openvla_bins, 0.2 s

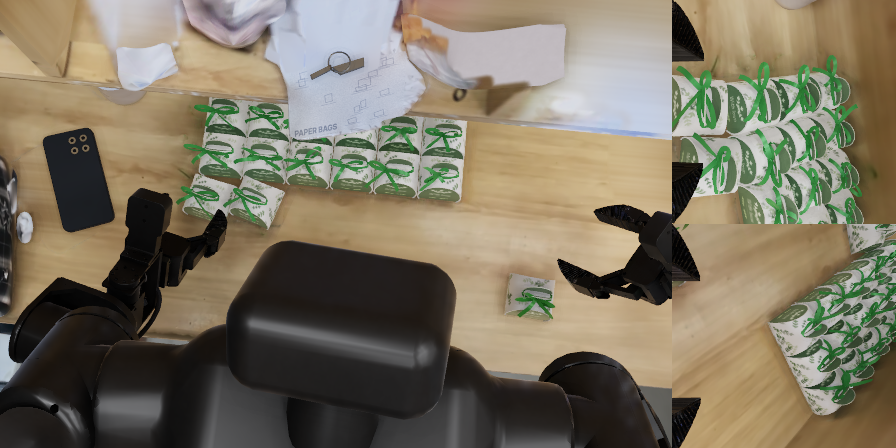R 363 23 1123, -54 -28 79, 62 -77 15, 89. L -220 -22 1143, 20 -51 84, 96 29 -6, 78. Camera 1267, 0 -19 -98

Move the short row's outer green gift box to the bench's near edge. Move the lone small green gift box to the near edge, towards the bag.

125 149 126 124 129 85 206 126 129 135 120 127 131 160
